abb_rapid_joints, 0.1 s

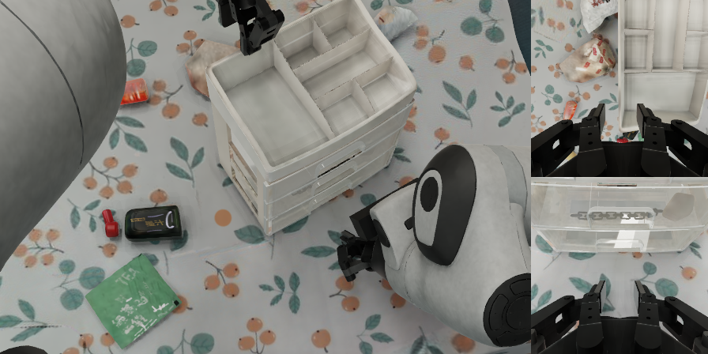R joints -52 14 57 -159 -166 159 105, 362 -161 49, 55 12 -82, 26 -97 3, 33. L joints -11 14 -19 -103 5 116 -4, 548 -49 292, 0 0 -100, -96 -29 0, 36. Camera 118 39 876, 39 -11 -91, -26 -97 0
T_ROB_R: MoveAbsJ [-51.6,14.0,56.8,-158.5,-165.5,159.0,105.1], vmax, fine, tool0;
T_ROB_R: g_MoveTo 33.4;
T_ROB_L: MoveAbsJ [-10.6,14.3,-19.5,-102.5,5.5,116.0,-3.9], vmax, fine, tool0;
T_ROB_L: g_MoveTo 36.2;

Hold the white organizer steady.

T_ROB_R: MoveAbsJ [-72.4,25.2,70.1,-158.8,-164.7,155.9,90.3], vmax, fine, tool0;
T_ROB_R: g_MoveTo 33.9;
